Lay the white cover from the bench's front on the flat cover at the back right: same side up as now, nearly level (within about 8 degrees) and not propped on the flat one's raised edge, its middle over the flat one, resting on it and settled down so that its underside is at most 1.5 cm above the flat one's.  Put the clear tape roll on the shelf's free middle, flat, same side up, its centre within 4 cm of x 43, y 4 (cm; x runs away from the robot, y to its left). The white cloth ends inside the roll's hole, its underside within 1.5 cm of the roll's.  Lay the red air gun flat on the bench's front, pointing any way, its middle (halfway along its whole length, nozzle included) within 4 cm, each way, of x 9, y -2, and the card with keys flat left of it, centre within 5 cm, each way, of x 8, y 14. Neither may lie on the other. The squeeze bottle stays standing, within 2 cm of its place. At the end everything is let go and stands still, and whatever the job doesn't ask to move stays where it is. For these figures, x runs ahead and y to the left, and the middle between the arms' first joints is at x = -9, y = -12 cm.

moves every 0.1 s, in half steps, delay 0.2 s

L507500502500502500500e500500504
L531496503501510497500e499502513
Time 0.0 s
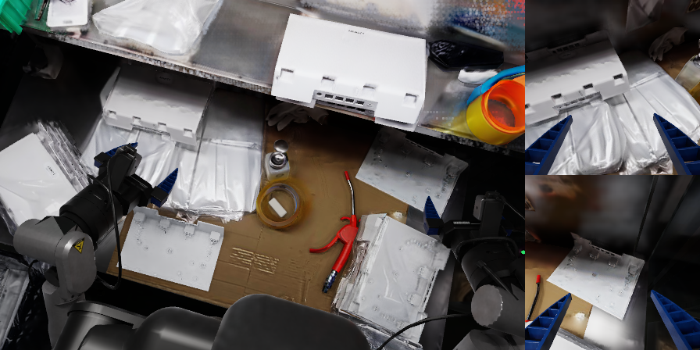C575 R604732300502562578600500498102e573720198 L443727322543555571584504446102e416722217

L564492506500520494500e496504529
L594488506501528491500e495506544
L618484501501536491500e496504557
L640482491499544492500e494502570
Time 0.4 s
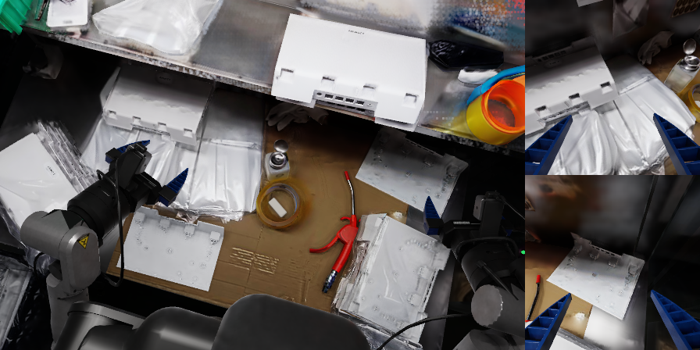C575 R604732300502562578600500498102e573720198 L449726323549555568581502441102e415722219

L652480478499552492500e495498583
L658482460499558496500e497494591
L653488441498560501500e500488596
L642494424498564505500e503480599
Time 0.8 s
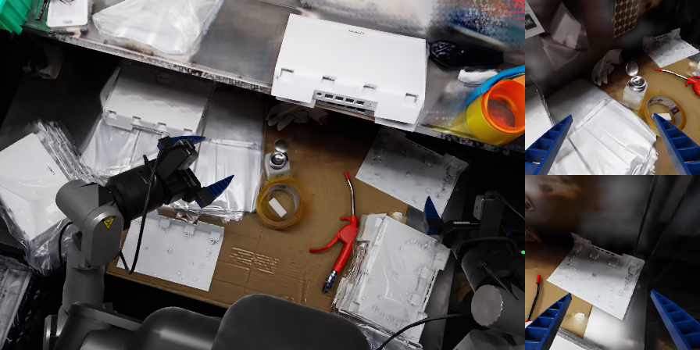C575 R604732300502562578600500498102e573720198 L481723320573551546555497416102e414722235

L623508412497564514500e504470603
L597520406497562520500e505460605
L568534402496560525500e507452600
L537550409497556533500e508444595
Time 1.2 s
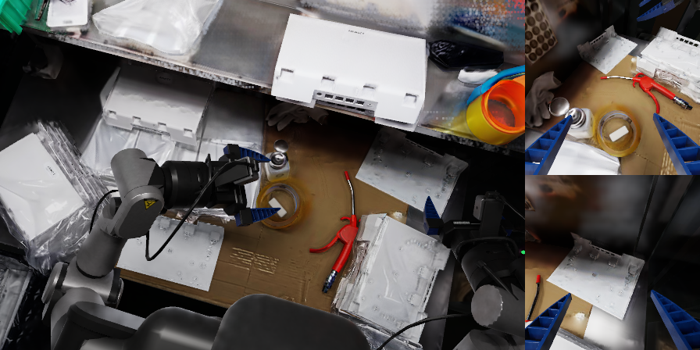C575 R604732300502562578600500498102e573720198 L508723304582556508513496401102e415717256

L507560423498552539500e509436593
L478564440496544542500e508428585
L451564461498536546500e506424573
L429562482501528549500e507422564
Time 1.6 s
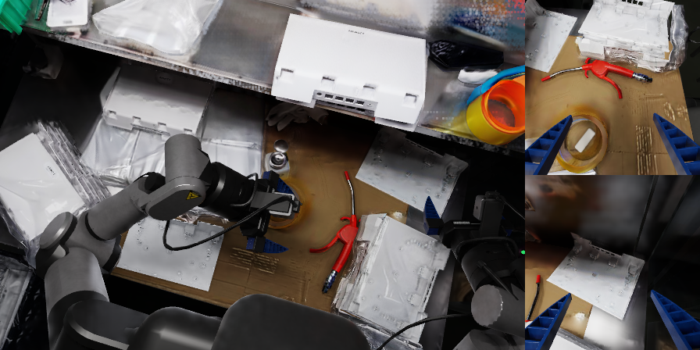C575 R604732300502562578600500498102e573720198 L515733285563574477475491404102e416705275

L417554501500522547500e503422554
L406546516500514547500e502422546
L402534530502508544500e501424536
L404522536502502540500e498428529
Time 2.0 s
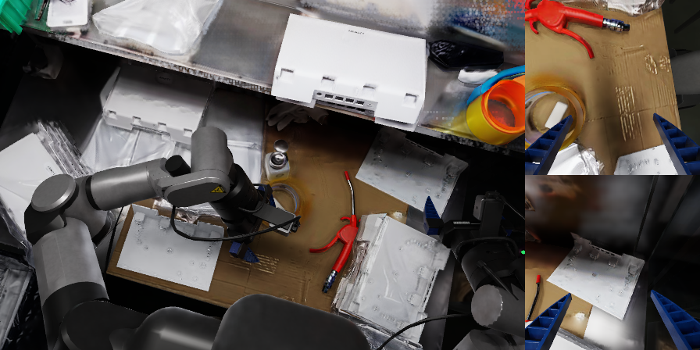C575 R604732300502562578600500498102e573720198 L500746282530589466462478410102e417690287

L408512539505498537500e497434520
L416504538504496533500e495442515
L427498534503496525500e495452510
L440496529503496520500e494462507
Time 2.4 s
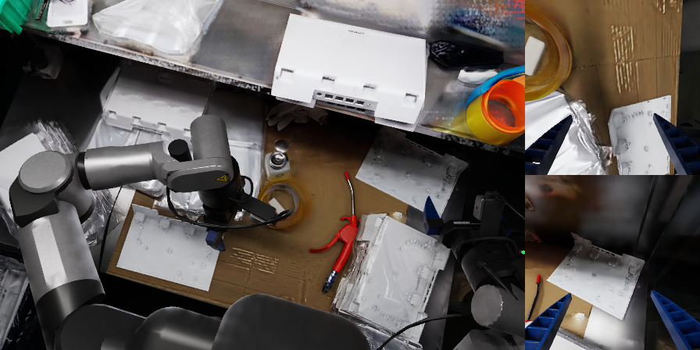C575 R604732300502562578600500498102e573720198 L481750288503594467468470410102e417676293

L456494521501494515500e497472503
L477496513501496508500e499482503
L489498506e500492500
hold
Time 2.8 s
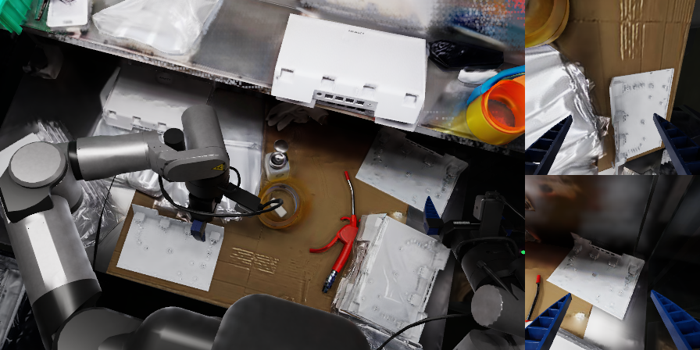C575 R604732300502562578600500498102e573720198 L470750293492594468475467409102e416669294

hold
hold
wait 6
L497518493500500500467
L496538484500500500467
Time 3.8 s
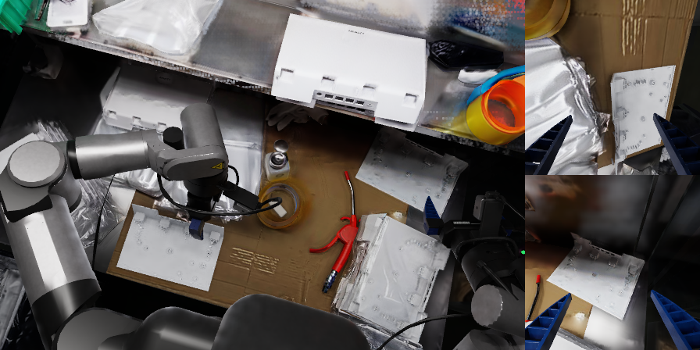C575 R604732300502562578600500498102e573720198 L469749294491595469476467409102e416669294

L495530487498500501481
L497526486498502501472e507484506
L498528490500500500474e509476507
L493526492501500502486
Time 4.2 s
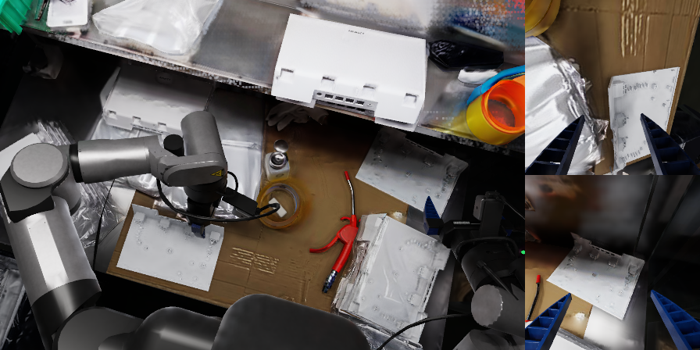C575 R604732300502562578600500498102e573720198 L469755291491594468476467409065e416670294

L496514495
L500514496500502500484
L500518494500502500484e508486505
L500518494500500500491e511482507
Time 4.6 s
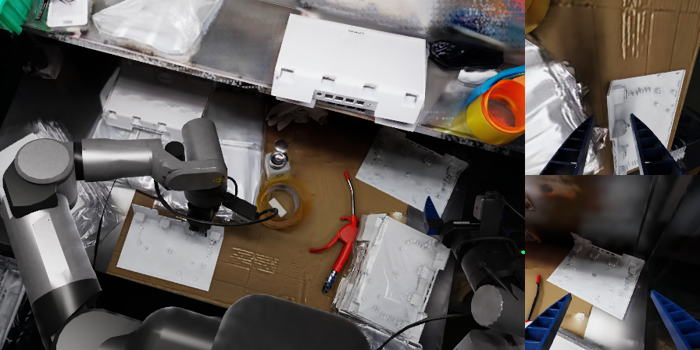C575 R604732300502562578600500498102e573720198 L468758290491594468476467409041e417668295

L497510499
L499510498
L499510498
L499512496
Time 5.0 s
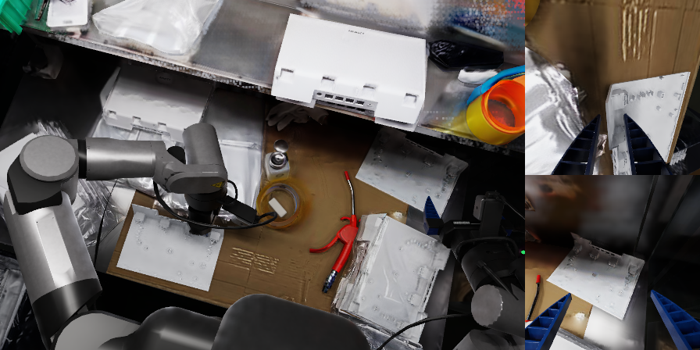C575 R604732300502562578600500498102e573720198 L468761289491594468476467409029e418666295

L499512496e508490504
L501508497500500500471e508488505
L501502502500500500471
L503502501499500498486
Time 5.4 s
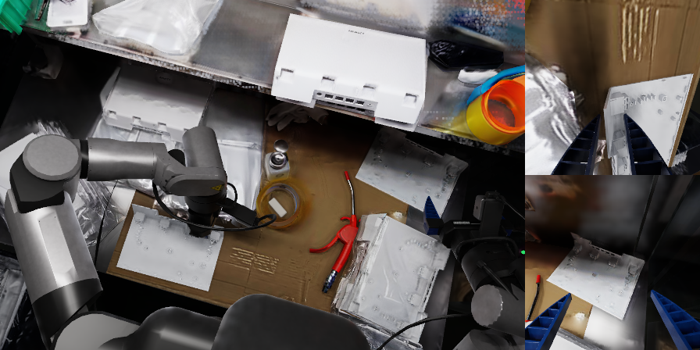C575 R604732300502562578600500498102e573720198 L468763288491594468476467409022e419666296

hold
hold
hold
hold
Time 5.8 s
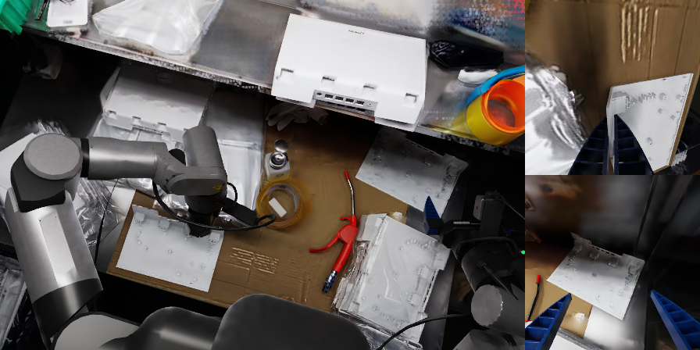C575 R604732300502562578600500498102e573720198 L468763288491594468475467409005e420665296

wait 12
L514502486502514499496
L529502470502530499496
L534502460500538500496
L530504461500536500496
L528504462502536499496e554492512
L526504460502536499496e557488511
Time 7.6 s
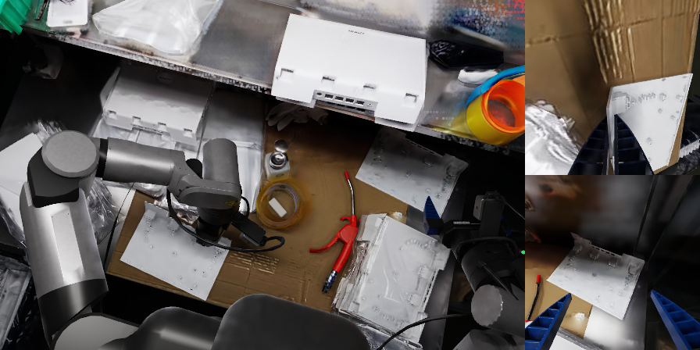C575 R604732300502562578600500498102e573720198 L472763283486594470461467414005e425666297

L515502477502522499496
L512504481500518500496
L512504476500522500496
L514504474500524500496
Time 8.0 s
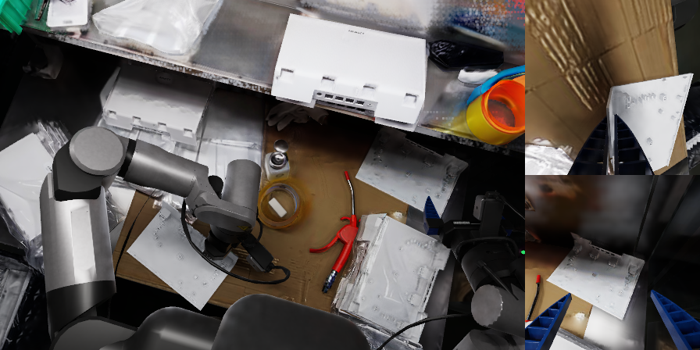C575 R604732300502562578600500498102e573720198 L477763275480594474442467425005e435665299

L508504486500514500496e524490502
L507502489502510499496e522488502
L507502489502512499496
L506504487499512498496
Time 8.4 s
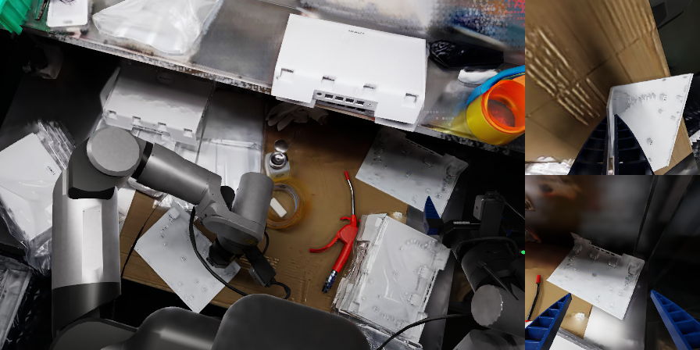C575 R604732300502562578600500498102e573720198 L479763271477594476434467433005e440665300

L505504490499510498496
L505504492500510500496
L505504492500510500496
L505502492502508499496
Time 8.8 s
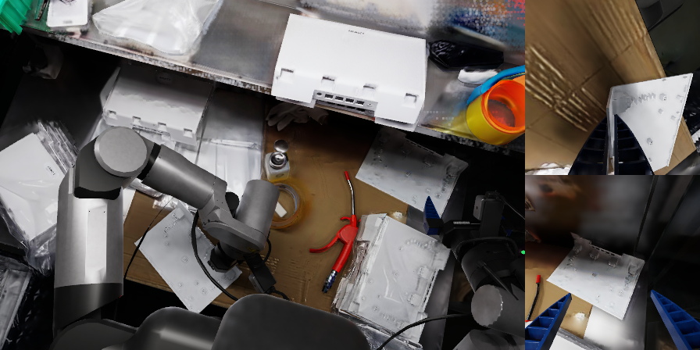C575 R604732300502562578600500498102e573720198 L480763269475594478429467438005e443664300

L506502493502508499496
L505502496
L502502499
L503502501
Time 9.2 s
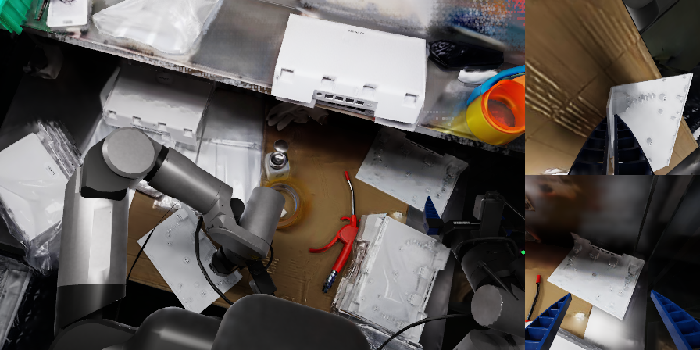C575 R604732300502562578600500498102e573720198 L481763267474594480426467442005e445665300

L503502501
L503504501
L503504501
hold
L503502501
L503502501499500498519
L503502501499500498519
L501502502500500500513
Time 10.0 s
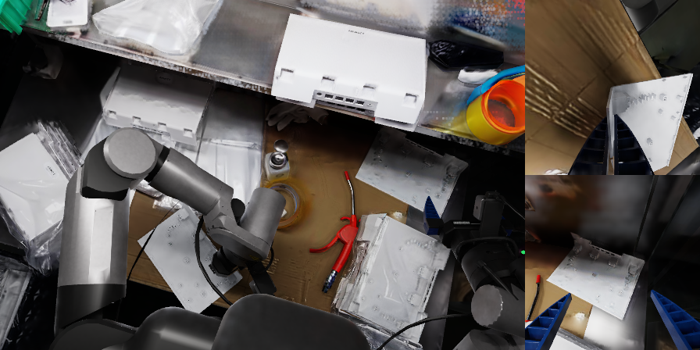C575 R604732300502562578600500498102e573720198 L481763267474594480425467442007e446665300

hold
hold
hold
hold
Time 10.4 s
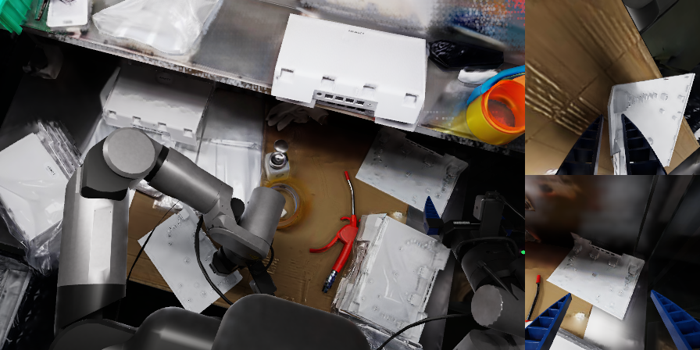C575 R604732300502562578600500498102e573720198 L481763267474594480425467442022e446664300

L509466507
L521430516
L532412524
L530414523e511422496
L518450515e509442497
L507484512
